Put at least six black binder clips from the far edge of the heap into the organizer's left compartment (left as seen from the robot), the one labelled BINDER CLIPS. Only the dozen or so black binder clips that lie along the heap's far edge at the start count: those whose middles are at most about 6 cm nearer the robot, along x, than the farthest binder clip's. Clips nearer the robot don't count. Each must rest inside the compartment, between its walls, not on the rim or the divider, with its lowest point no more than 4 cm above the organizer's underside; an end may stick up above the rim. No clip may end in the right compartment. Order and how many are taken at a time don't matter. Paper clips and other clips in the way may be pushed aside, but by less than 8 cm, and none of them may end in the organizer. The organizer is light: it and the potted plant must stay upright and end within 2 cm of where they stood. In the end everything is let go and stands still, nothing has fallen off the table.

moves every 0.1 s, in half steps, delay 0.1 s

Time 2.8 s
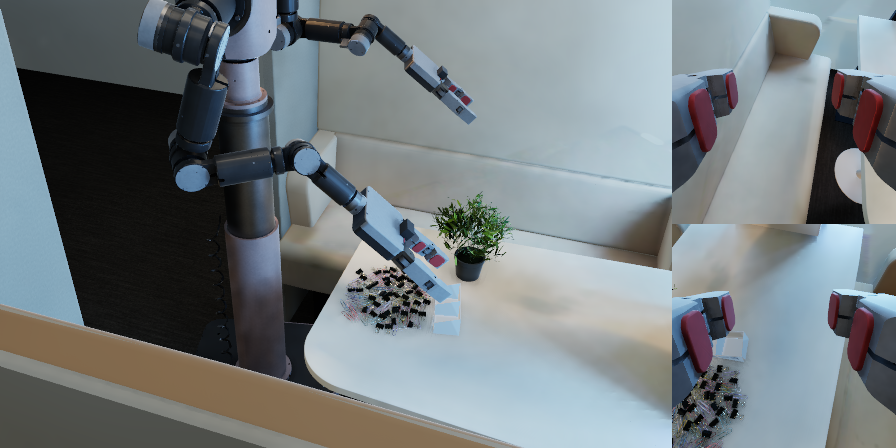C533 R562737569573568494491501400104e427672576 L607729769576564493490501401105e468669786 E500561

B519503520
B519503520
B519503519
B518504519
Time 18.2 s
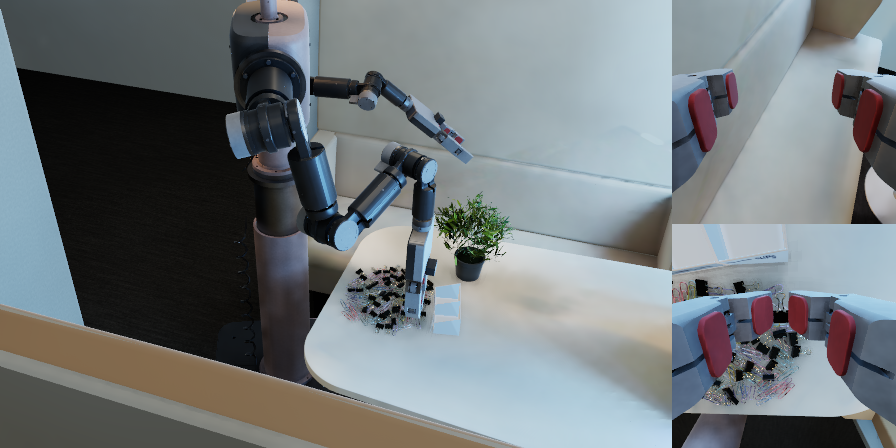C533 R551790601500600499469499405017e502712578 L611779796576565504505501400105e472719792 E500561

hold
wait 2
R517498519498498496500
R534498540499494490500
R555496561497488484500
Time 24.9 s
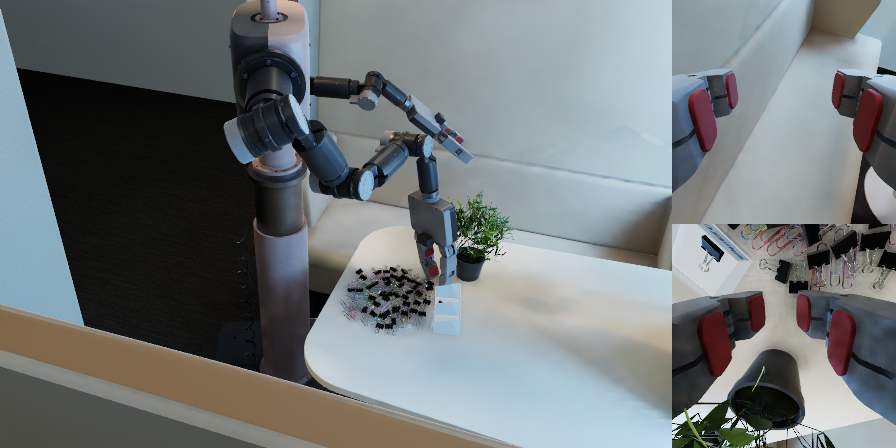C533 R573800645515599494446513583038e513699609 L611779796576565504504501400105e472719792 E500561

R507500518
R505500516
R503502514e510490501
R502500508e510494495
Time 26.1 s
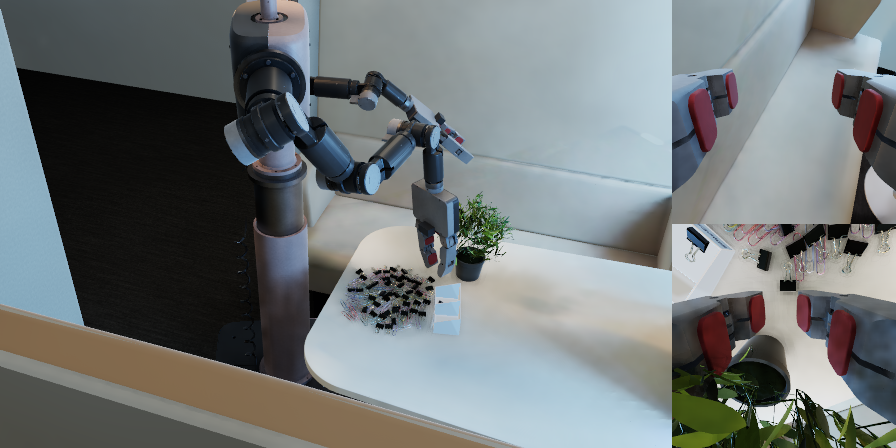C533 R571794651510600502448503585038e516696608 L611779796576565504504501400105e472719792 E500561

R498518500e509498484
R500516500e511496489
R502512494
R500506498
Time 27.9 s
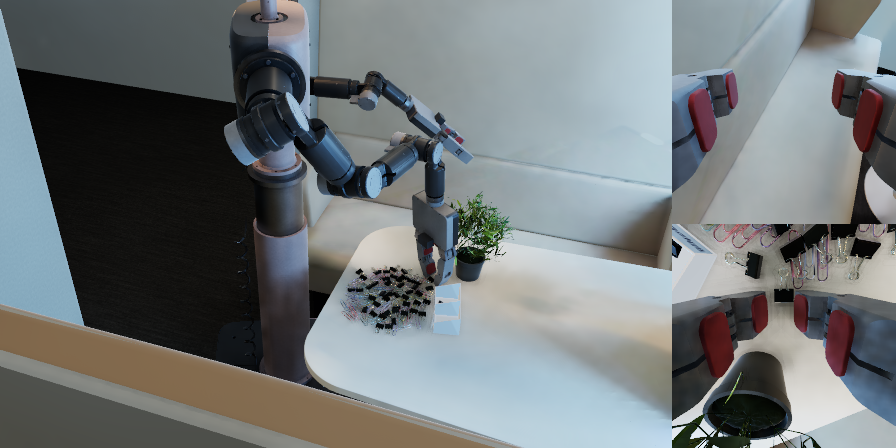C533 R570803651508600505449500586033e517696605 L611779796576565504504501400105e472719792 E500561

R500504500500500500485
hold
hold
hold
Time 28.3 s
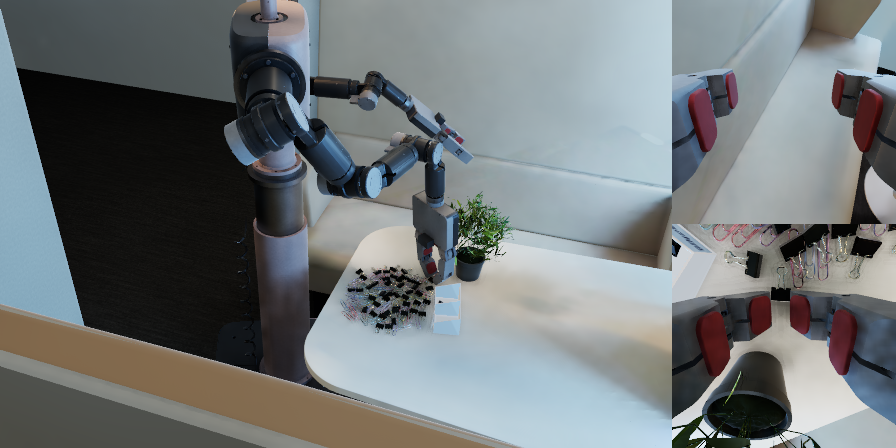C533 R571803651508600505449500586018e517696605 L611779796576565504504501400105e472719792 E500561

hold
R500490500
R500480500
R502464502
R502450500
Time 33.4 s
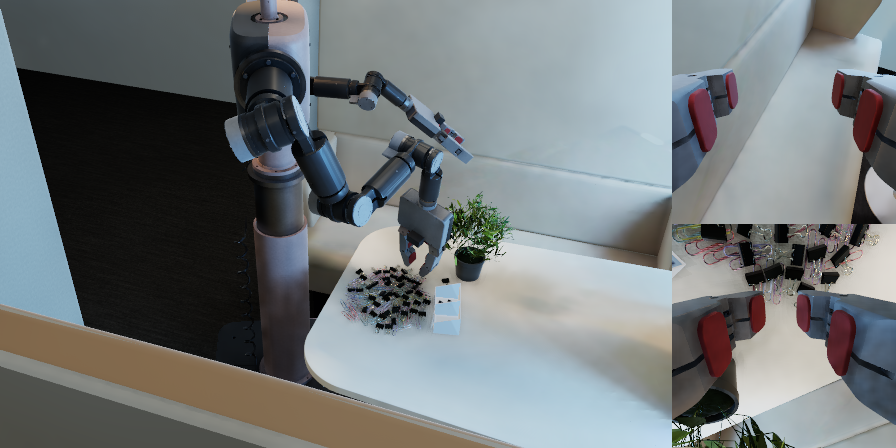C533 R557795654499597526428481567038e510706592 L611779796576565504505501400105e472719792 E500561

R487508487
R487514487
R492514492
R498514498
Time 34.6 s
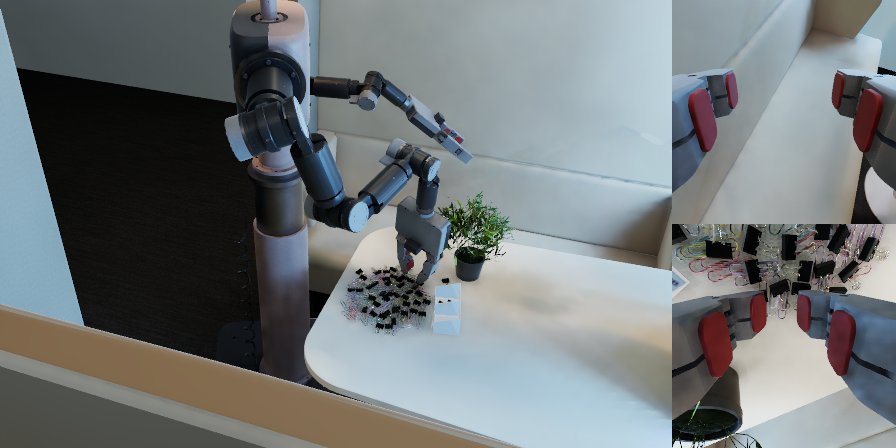C533 R557799651499597526428481567037e509708590 L611779796576565504505501400105e472719792 E500561

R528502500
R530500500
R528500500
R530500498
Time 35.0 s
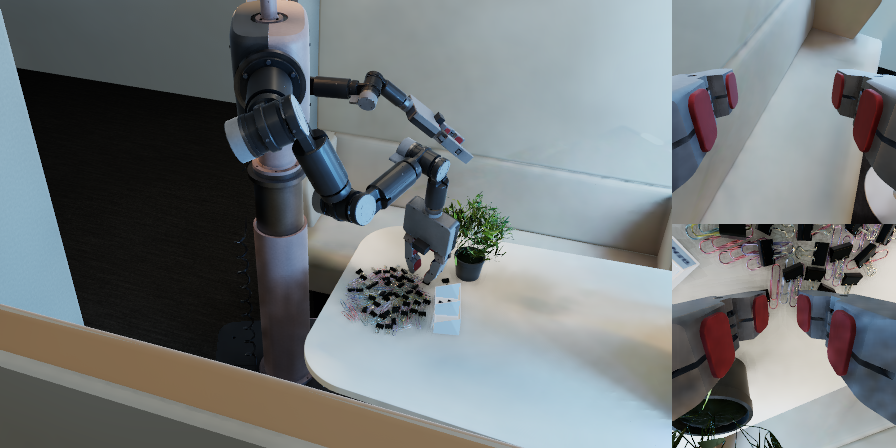C533 R562799651498597526428481567036e513704592 L611779796576565504505501400105e472719792 E500561

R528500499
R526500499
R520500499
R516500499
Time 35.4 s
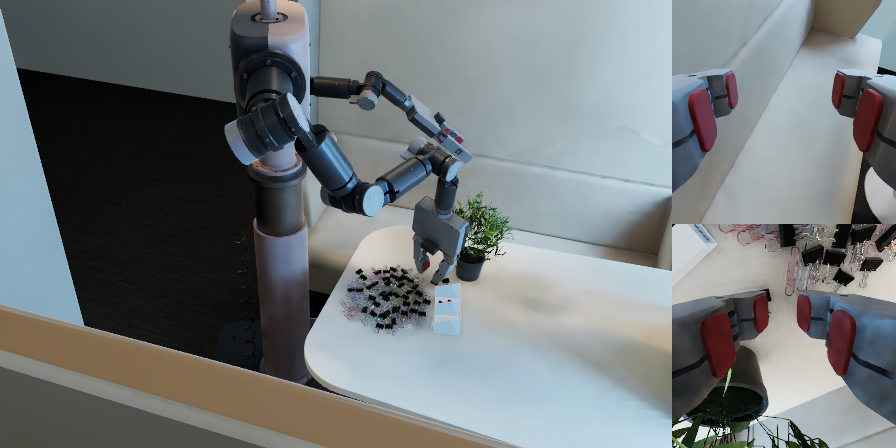C533 R568799651499597526428481567037e517700593 L611779796576565504505501400105e472719792 E500561

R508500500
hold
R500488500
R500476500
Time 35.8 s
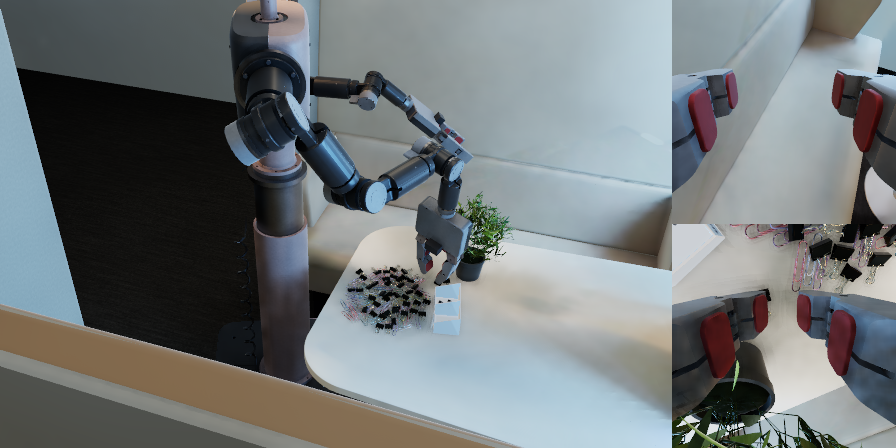C533 R569799650499597525428481567038e518698594 L611779796576565504505501400105e472719792 E500561

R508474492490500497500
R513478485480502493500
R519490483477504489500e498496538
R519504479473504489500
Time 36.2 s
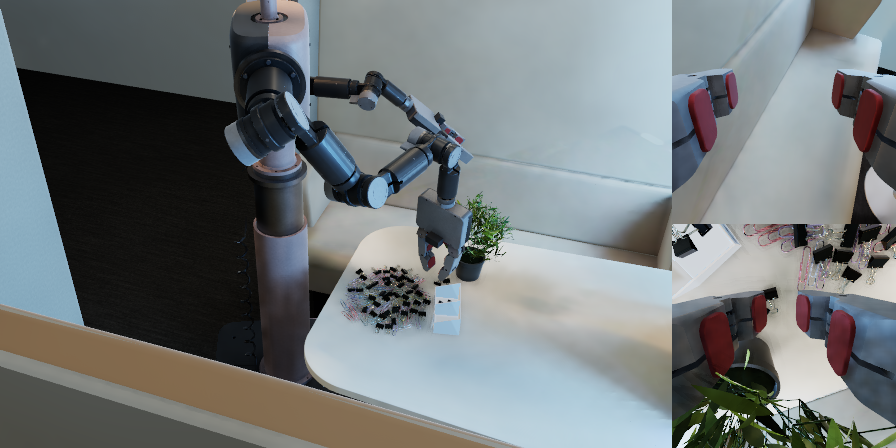C533 R572794648502599516429490570038e519697597 L611779796576565504504501400105e472719792 E500561

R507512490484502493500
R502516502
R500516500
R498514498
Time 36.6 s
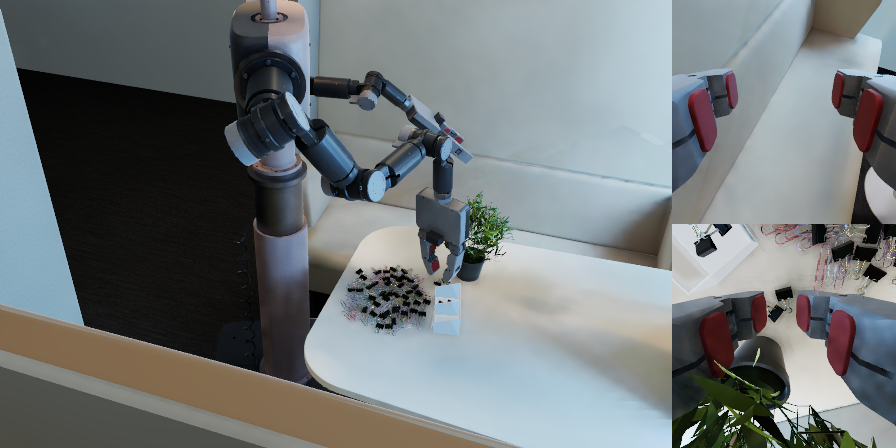C533 R573796646507600507430500571038e518696602 L611779796576565504505501400105e472719792 E500561

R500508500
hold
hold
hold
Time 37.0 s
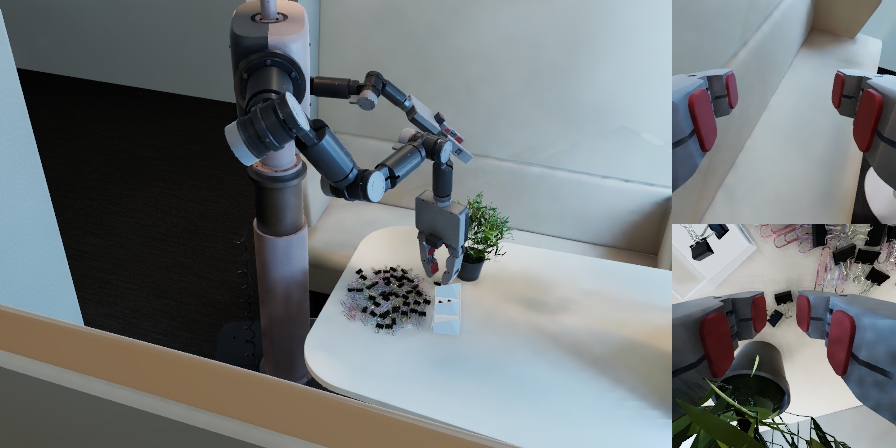C533 R573798646507600507430500571038e517698600 L611779796576565504505501400105e472719792 E500561

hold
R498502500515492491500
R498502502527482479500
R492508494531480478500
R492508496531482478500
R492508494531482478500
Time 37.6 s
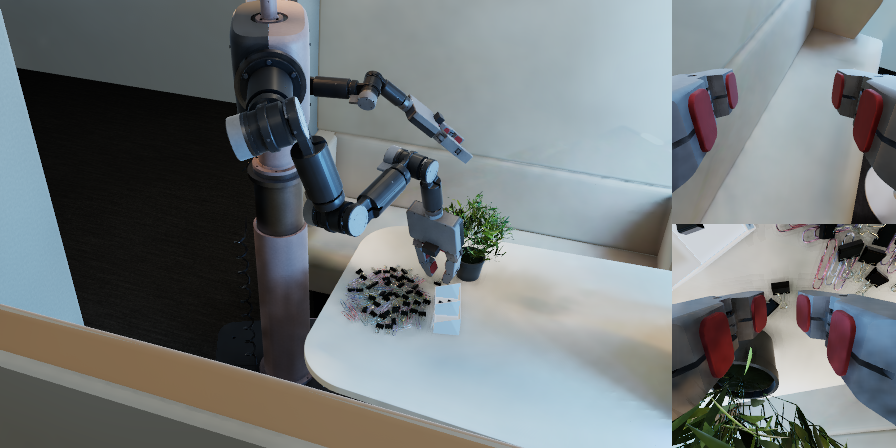C533 R573798648518594528420498560038e506710585 L611779797576565505505501400105e472719792 E500561

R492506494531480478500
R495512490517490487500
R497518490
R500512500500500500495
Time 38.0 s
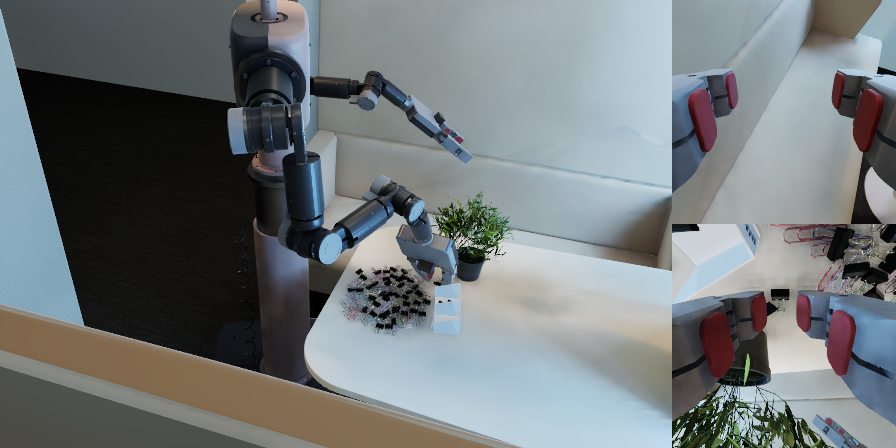C533 R572800646526586545415498552038e493715570 L611779796576565504504501400105e472719792 E500561

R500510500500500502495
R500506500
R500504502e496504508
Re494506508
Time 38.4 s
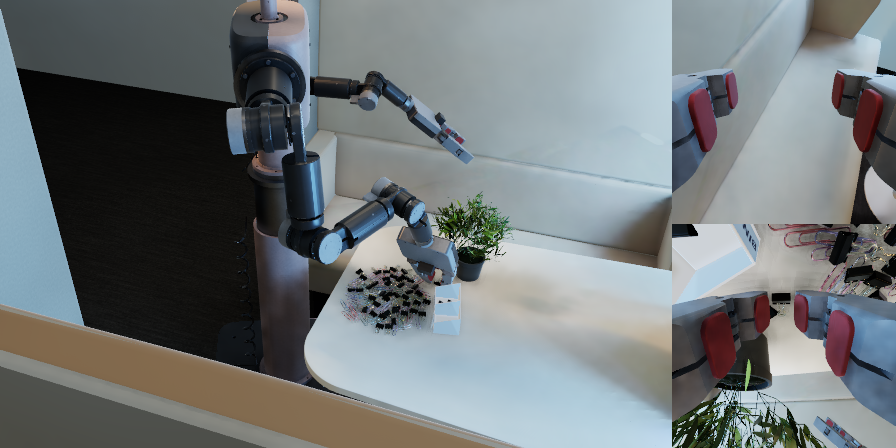C533 R572801646525586545415498552032e493715570 L612779795576565504504501400105e473719792 E500561

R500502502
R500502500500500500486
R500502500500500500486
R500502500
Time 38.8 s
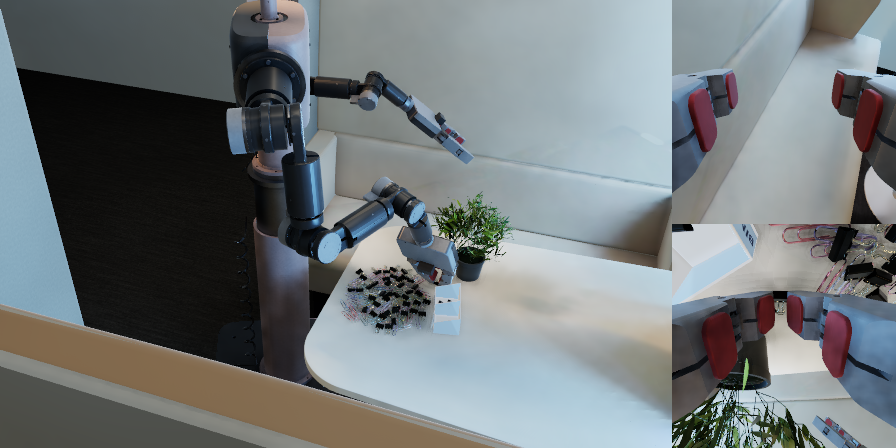C533 R572801647525585545415498552017e493715571 L612779795576565504504501400105e473719792 E500561

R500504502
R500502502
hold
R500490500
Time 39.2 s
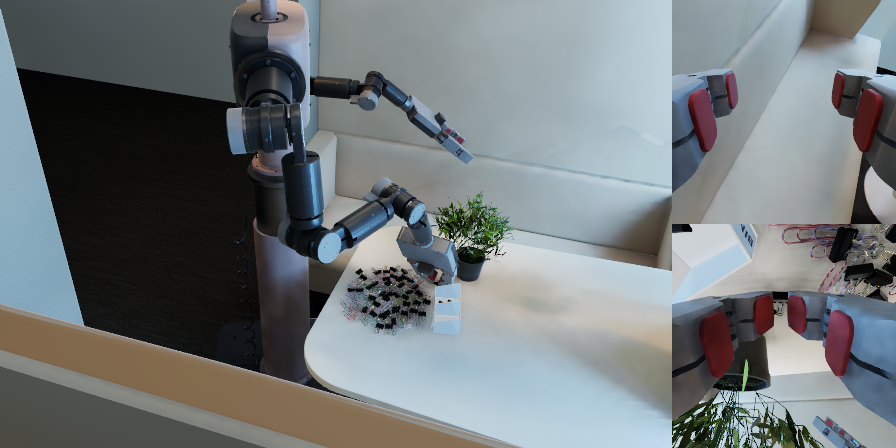C533 R572802647525585545415498552017e493715571 L612779795576565504504501400105e473719792 E500561

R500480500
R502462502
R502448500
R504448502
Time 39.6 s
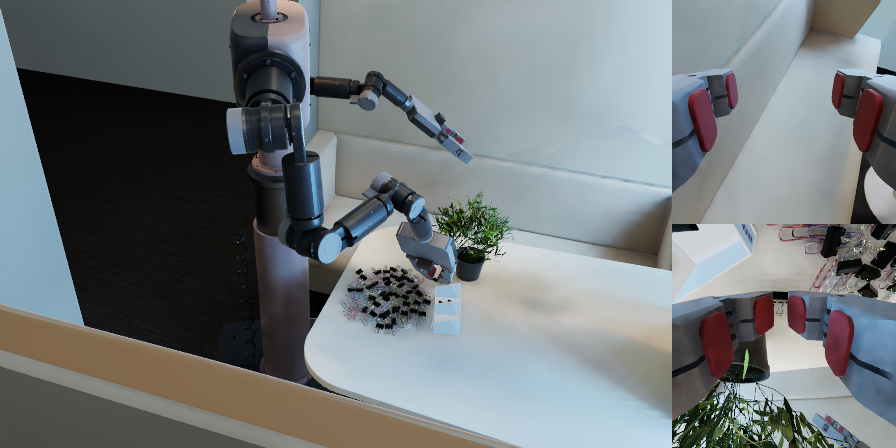C533 R571796646525586545415497552017e493715571 L612779795576565504504501400105e473719792 E500561

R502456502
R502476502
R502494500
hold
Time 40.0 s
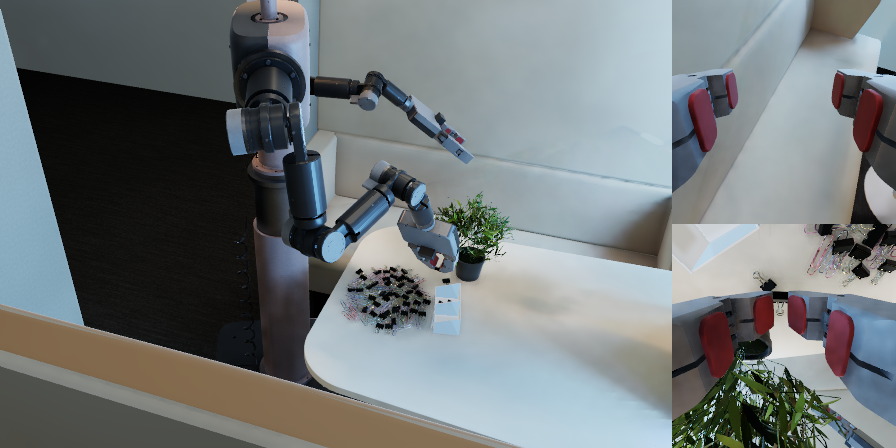C533 R572789647525585545415498552017e496714570 L612779795576565504504501400105e473719792 E500561

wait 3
R499496480488492503500
R498492458474482509500
R505484432457470514500
R504484414447462517500
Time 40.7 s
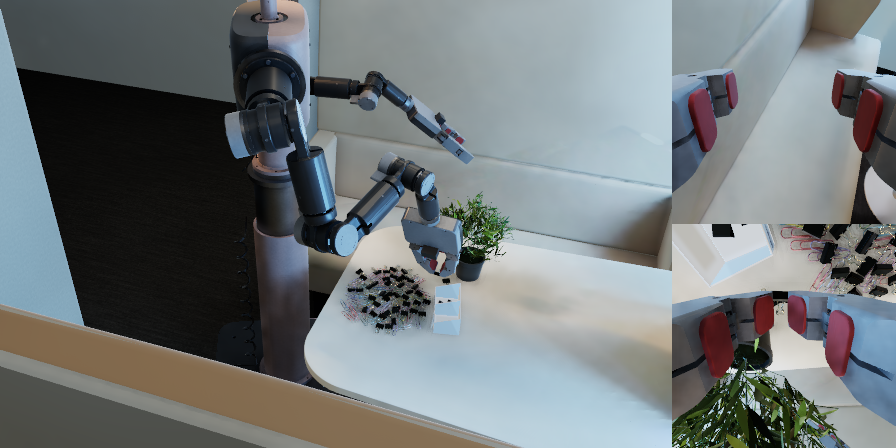C533 R570789639516593534410499544017e504708572 L612779795576565504504501400105e473719792 E500561

R512490420451466514500
R507504432455470514500
R504516458472480509500
R503522480486490503500
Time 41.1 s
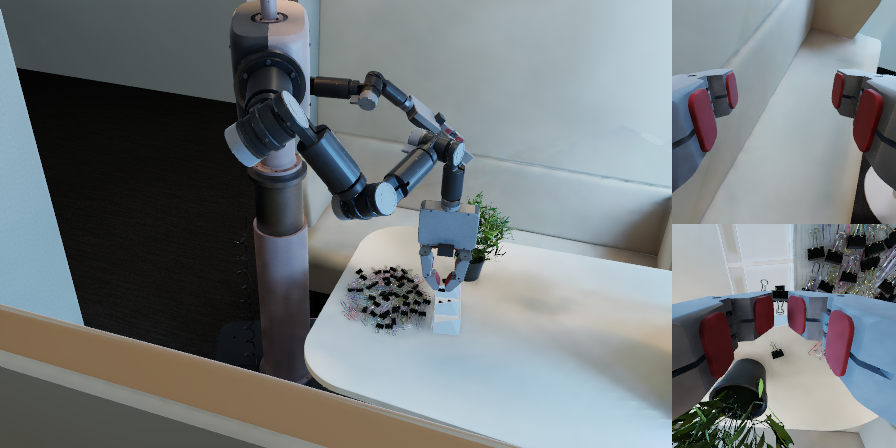C533 R571789623501600503402500521017e523693582 L611779796576565504504501400105e472719792 E500561

R499526490494496502500
R500520498e493512514
R500514500500500500511e491512512
R498510504500500502511
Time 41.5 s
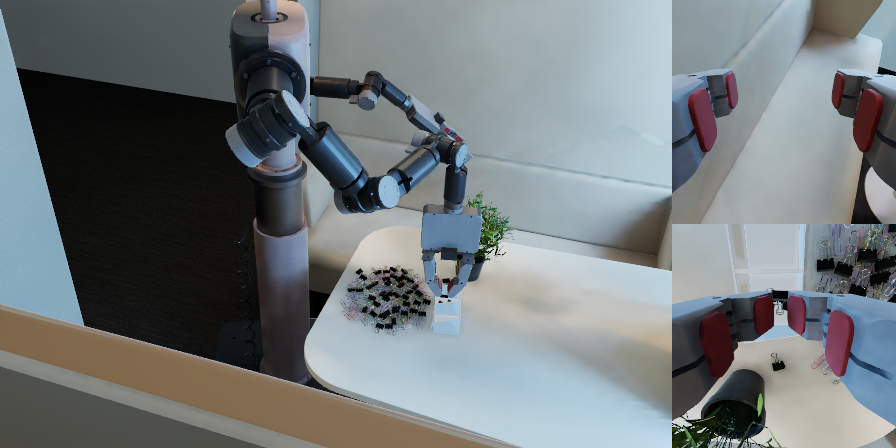C533 R572793622500600499402500517021e525692586 L611779796576565504505501400105e472719792 E500561

R498506502
hold
hold
hold
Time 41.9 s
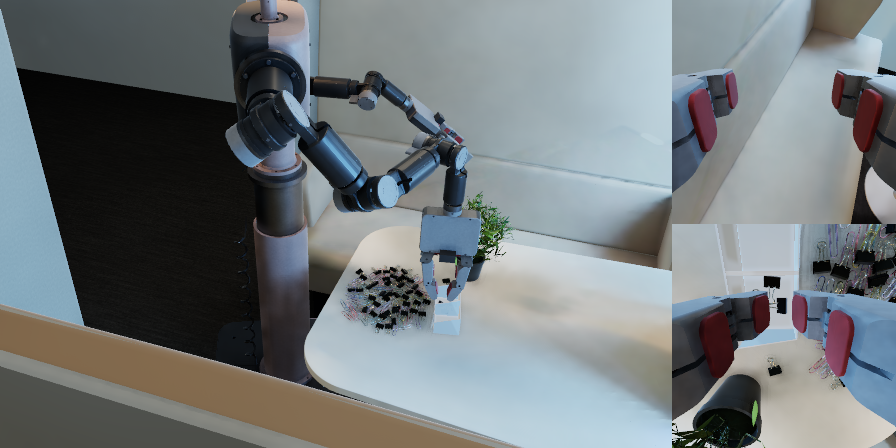C533 R571794621499600498402499517027e524692587 L611779796576565504505501400105e472719792 E500561

hold
hold
hold
R500496498
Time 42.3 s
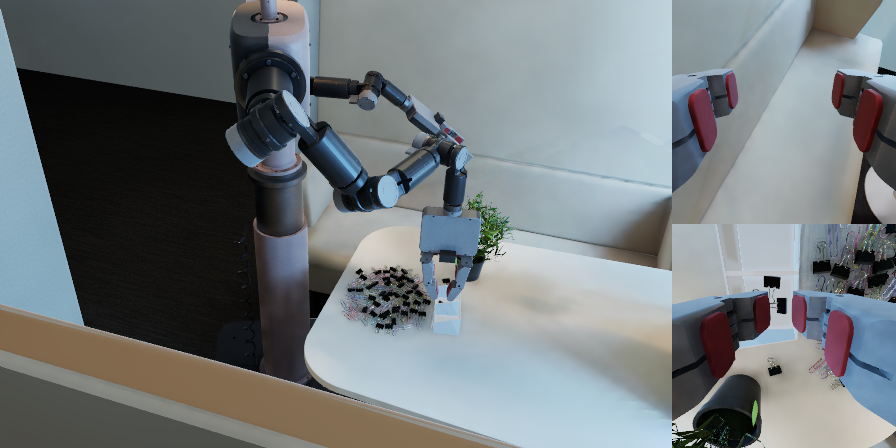C533 R571794621499600498402499517027e524692587 L611779796576565504505501400105e472719792 E500561

R500492498
R500488500502500498507
R500484500502500498506
R494480496500514502500
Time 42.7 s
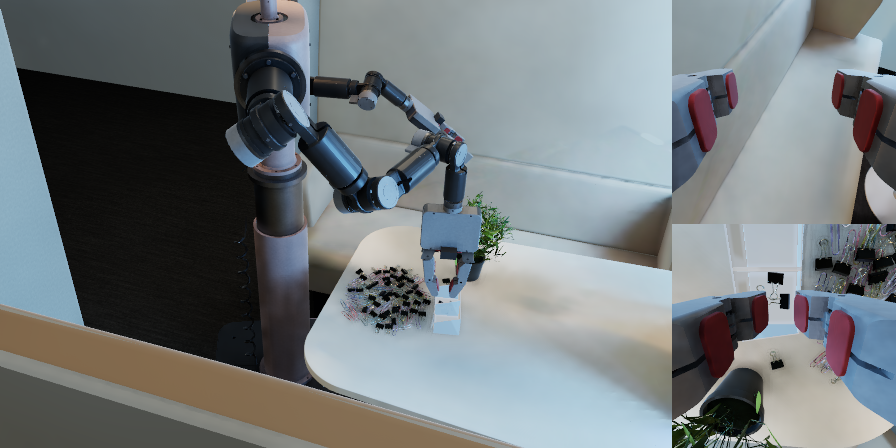C533 R572791622500600499401500517033e524692586 L611779796576565504505501400105e472719792 E500561

R484482493500528506500
R473488488501550512505
R463492484503566516500
R461498482503570516500
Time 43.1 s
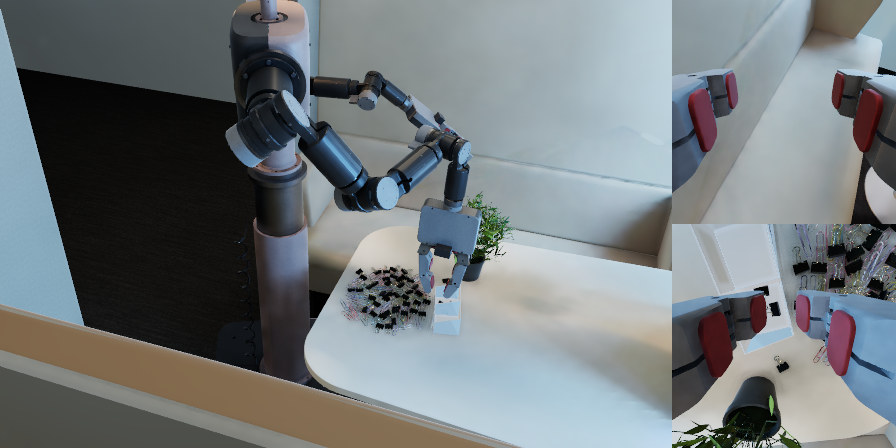C533 R567788619493600500411494545036e524693586 L611779796576565504505501400105e472719792 E500561

R461504482503570516500
R461510482503566514500e476530497
R463514482501564514500e470534498
R468520490501548512500
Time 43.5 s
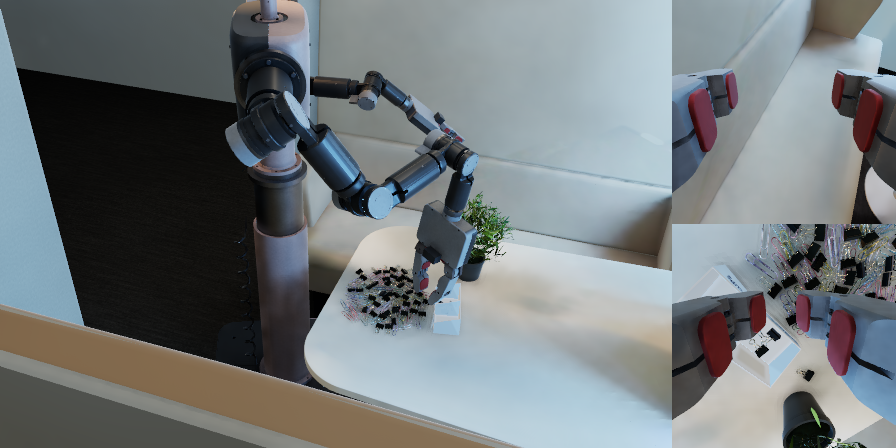C533 R559789616484598508446485583037e521696584 L611779796576565504505501400105e472719792 E500561

R478522493502532508500
R488522495502516504500
R496520498
R500514500
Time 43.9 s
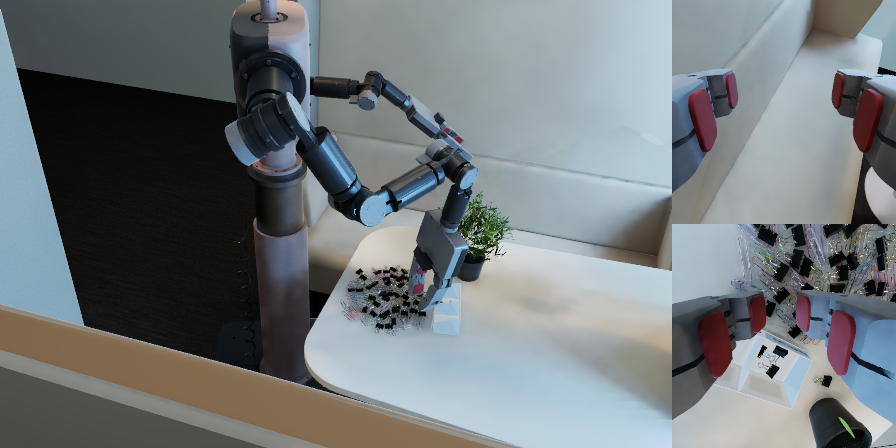C533 R555793615482597513465481592037e517700584 L611779796576565504505501400105e472719792 E500561

R500514500
R500508500
hold
hold
